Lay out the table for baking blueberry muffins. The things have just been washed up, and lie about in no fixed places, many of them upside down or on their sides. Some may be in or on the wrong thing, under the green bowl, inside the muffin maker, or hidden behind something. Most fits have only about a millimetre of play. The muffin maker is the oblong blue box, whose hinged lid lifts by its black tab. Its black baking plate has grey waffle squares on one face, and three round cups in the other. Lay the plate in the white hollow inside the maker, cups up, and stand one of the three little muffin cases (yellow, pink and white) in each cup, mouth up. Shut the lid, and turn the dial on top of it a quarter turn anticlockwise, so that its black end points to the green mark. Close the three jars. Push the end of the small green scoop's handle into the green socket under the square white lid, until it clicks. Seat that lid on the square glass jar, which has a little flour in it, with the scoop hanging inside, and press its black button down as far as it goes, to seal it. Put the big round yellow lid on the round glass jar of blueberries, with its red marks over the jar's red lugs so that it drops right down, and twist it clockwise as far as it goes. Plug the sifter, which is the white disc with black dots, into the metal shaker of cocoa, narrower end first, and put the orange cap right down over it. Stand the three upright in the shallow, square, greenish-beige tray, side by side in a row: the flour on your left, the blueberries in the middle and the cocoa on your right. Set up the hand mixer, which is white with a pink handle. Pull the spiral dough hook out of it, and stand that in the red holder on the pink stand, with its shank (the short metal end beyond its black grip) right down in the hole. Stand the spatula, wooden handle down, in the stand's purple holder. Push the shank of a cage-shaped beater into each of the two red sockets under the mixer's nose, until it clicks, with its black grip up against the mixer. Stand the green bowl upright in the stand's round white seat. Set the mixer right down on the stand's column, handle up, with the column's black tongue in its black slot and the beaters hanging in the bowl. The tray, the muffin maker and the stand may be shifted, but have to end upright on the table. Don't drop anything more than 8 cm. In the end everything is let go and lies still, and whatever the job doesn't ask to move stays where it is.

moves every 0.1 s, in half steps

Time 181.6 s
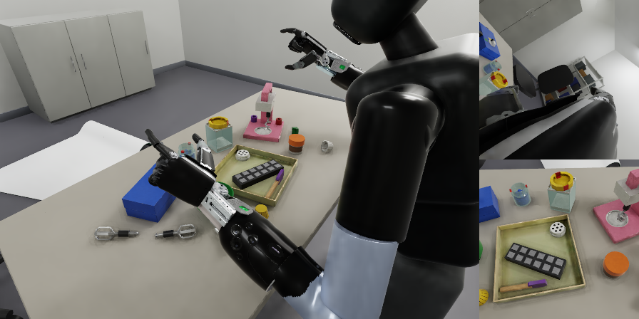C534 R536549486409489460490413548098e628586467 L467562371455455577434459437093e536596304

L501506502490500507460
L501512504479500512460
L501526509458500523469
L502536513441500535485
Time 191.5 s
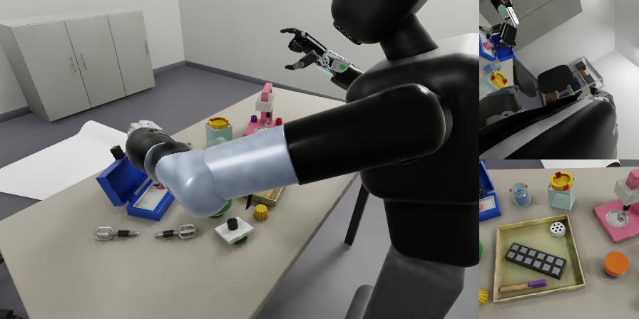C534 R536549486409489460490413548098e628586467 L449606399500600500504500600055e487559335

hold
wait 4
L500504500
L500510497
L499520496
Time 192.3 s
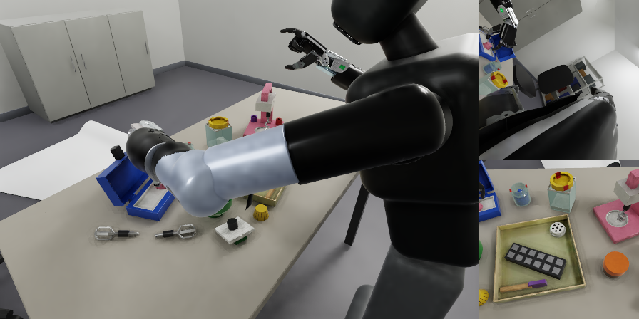C534 R536549486409489460490413548098e628586467 L449607399499600501504499600055e487560336

L499528496
L501522494
L501516494
L500510497498502501460
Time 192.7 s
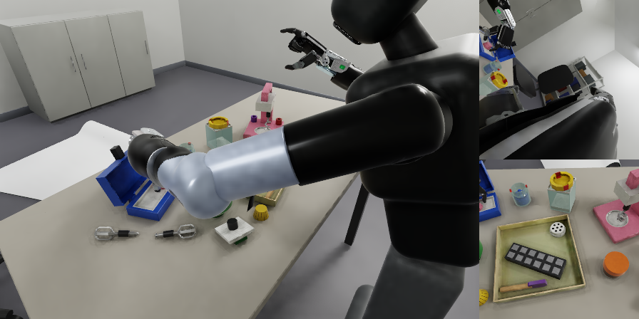C534 R536549486409489460490413548098e628586467 L449610399499600500505500600046e487561336

L502504499498502501460
L500502500500500500468
L499500498499500498472
L499500498499500498472
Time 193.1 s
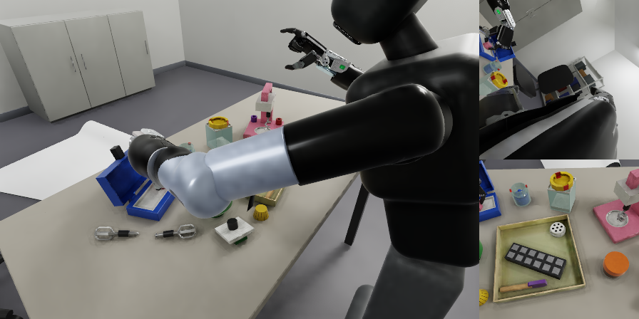C534 R536549486409489460490413548098e628586467 L449611399499600500505500600032e487561336

L500500500500500500472
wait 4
L500492497
L500484500
L513472505
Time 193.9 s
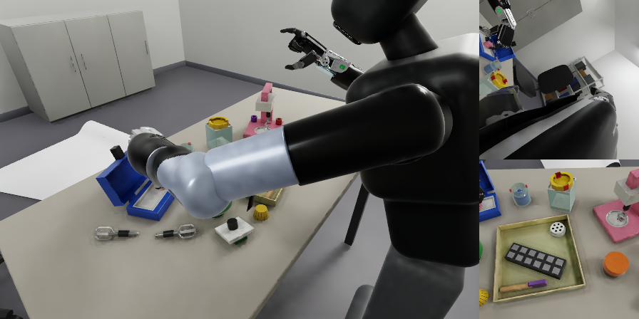C534 R536549486409489460490413548098e628586467 L450608399500600500505500600032e487561335

L528462515500504500490
L561474527500512500490
L591486541500516500490
L611498548499520498490e498494504
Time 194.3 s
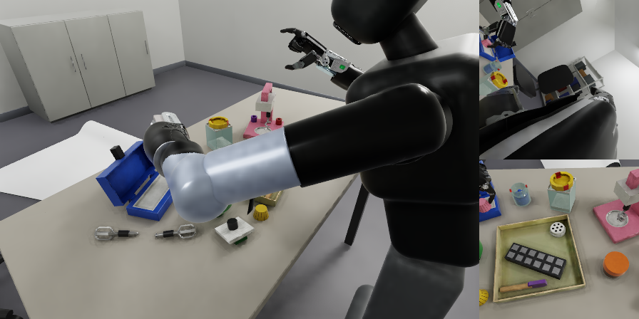C534 R536549486409489460490413548098e628586467 L461604404499600500511500599032e487560333

L618500551499522498490e497492517
L615506550500522500490
L612518550500520500490
L587532539500516500490
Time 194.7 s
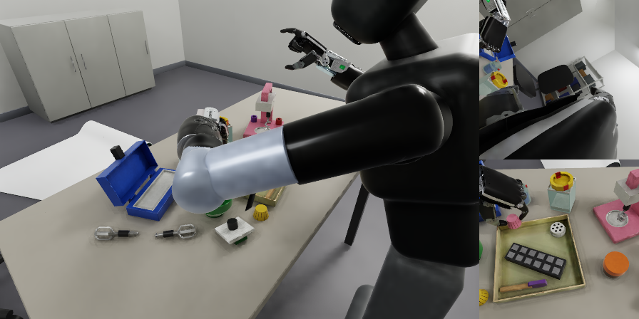C534 R536549486409489460490413548098e628586467 L487607416500600500527500596032e488562339

L563542529500512500490e505506534
L532536514499506498490e501496522
L508522504
L498510501
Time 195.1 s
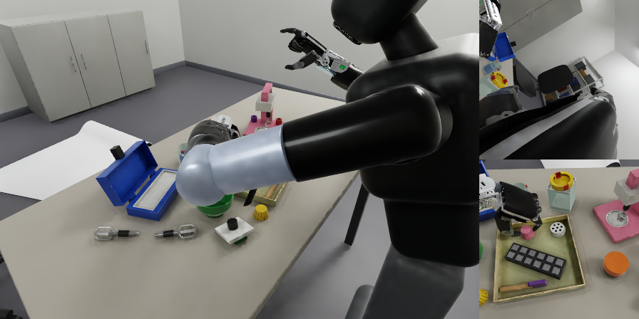C534 R536549486409489460490413548098e628586467 L493613418501600499531500595032e489563343

L500504500
hold
hold
L500504500
L502506499
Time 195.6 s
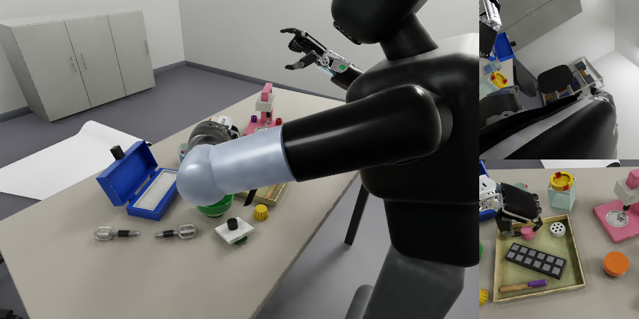C534 R536549486409489460490413548098e628586467 L493613418501600499531500595032e489563343

L502508499
L500508500
L500508500e496490505
L500506500e496486505
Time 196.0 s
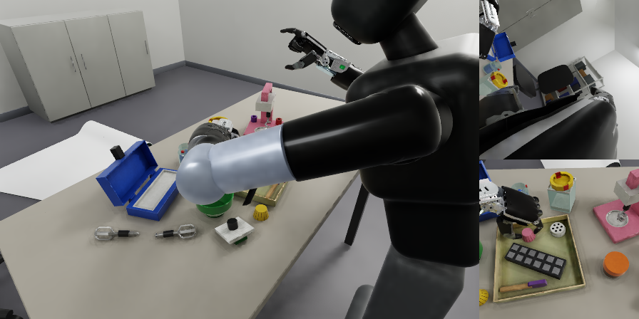C534 R536549486409489460490413548098e628586467 L494615418501600499531500595032e489563343

L500500500
hold
hold
hold
L500500500500500500522
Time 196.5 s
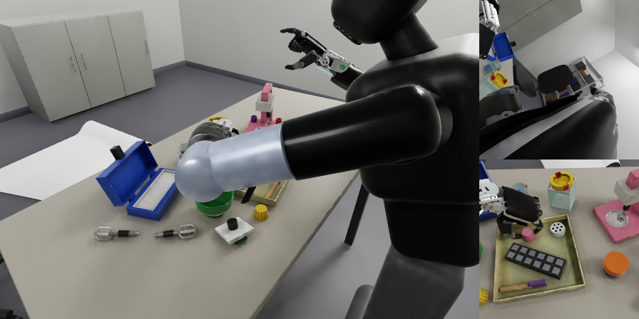C534 R536549486409489460490413548098e628586467 L494615418501600499531500595032e488562344

L500500500500500500522
L500500500500500500517
L498500501500500500505
hold
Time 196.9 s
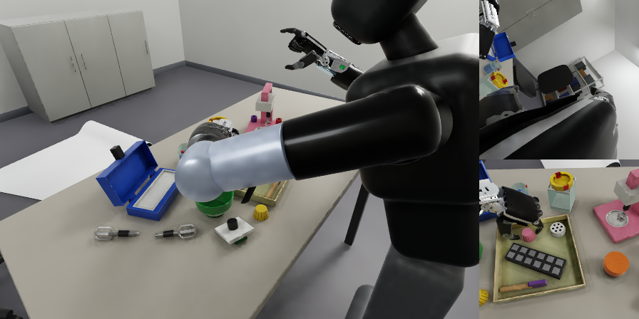C534 R536549486409489460490413548098e628586467 L494615418501600499531501595044e488562344

hold
hold
R495510486511494502465 L501490502
R491520474521490502465 L500482500
R483542448539480506488 L500464500
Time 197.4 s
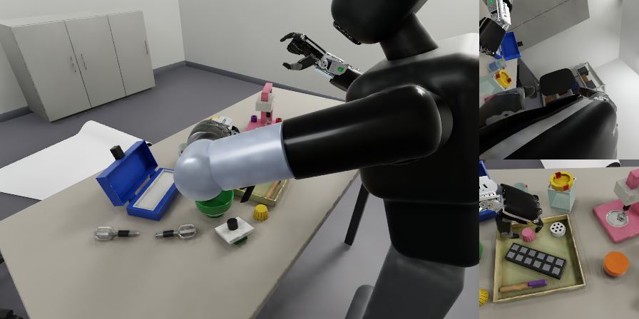C534 R535552482412493453489407535062e627587467 L494613418501600499531501595044e488560343

R477558428556470509500 L497450500
R472568417563464509500 L496434495513492491500
R470568413567464511500 L496426488523484481500e485464452
R471566412567464511500 L494422475535472467500e490470424
